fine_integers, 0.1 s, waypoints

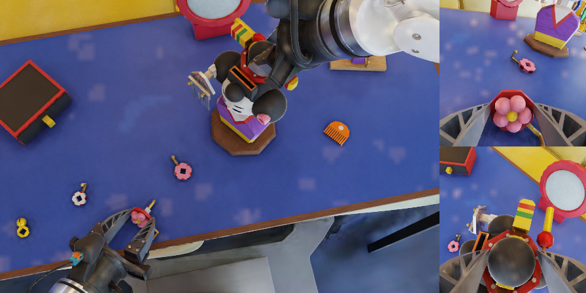R 422 -89 439, 37 42 -82, 76 -65 1, 45. L 253 145 233, 73 -55 -41, -49 -83 25, 39. Camera 78 31 1036, 34 -5 -94, -15 -99 0
42167,-8931,43944,-25362,-11663,-7904,4487,25291,14497,23263,22562,-4291,13298,3948

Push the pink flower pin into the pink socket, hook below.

42124,-8933,43999,-25267,-11720,-7835,0,25295,14480,23276,22598,-4359,13252,0
